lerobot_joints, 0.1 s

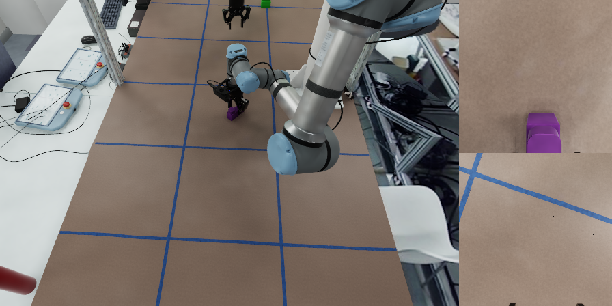R joints 39 -70 120 -102 116 132, 397 -263 173, 0 1 -100, -95 -31 0, 63. L joints -29 -116 -101 -95 -110 -119, 388 193 36, 0 0 -100, 74 -67 0, 57. Camera 384 1103 993, 2 -57 -82, -100 -4 1
{"right_j1.pos": 39.0, "right_j2.pos": -70.2, "right_j3.pos": 120.0, "right_j4.pos": -101.7, "right_j5.pos": 115.5, "right_j6.pos": 132.5, "right_grip.pos": 71, "left_j1.pos": -29.2, "left_j2.pos": -116.4, "left_j3.pos": -100.7, "left_j4.pos": -95.3, "left_j5.pos": -109.9, "left_j6.pos": -118.8, "left_grip.pos": 65}

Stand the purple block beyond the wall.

{"right_j1.pos": 39.0, "right_j2.pos": -70.2, "right_j3.pos": 120.0, "right_j4.pos": -101.7, "right_j5.pos": 115.5, "right_j6.pos": 132.5, "right_grip.pos": 71, "left_j1.pos": -28.7, "left_j2.pos": -116.4, "left_j3.pos": -99.0, "left_j4.pos": -97.2, "left_j5.pos": -109.5, "left_j6.pos": -119.2, "left_grip.pos": 60}
